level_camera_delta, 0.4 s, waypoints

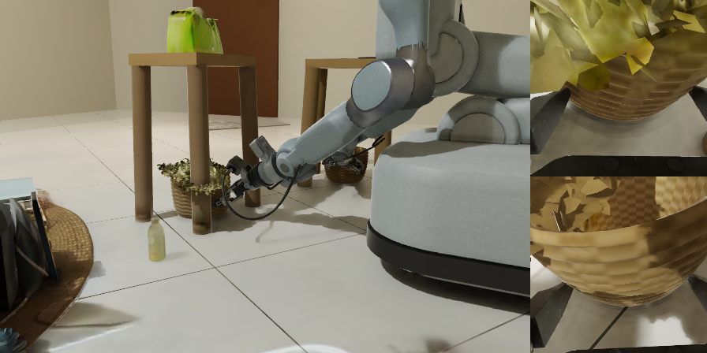R 290 352 1591, 18 54 82, 95 11 -28, 101. L -127 348 1219, -70 50 52, 44 -27 86, 101. Camera 401, 0 23 97, 100 0 0

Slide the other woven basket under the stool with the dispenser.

R500500500500500500501 L493503505500497499501
